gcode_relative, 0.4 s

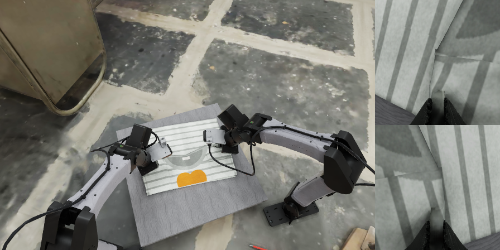R 288 -134 105, 31 28 -91, 93 -27 24, 11. L 294 135 105, 31 -26 -92, -94 -23 -25, 12. Camera -118 107 939, 53 -15 -83, -27 -96 0

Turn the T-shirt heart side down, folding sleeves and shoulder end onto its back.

T1 G91 G1 X-0.8 Y0.0 Z-0.5 A0.0 B0.2 C-0.3 S0.0
T2 G91 G1 X-0.1 Y-0.1 Z-0.3 A-0.4 B0.0 C0.1 S0.0
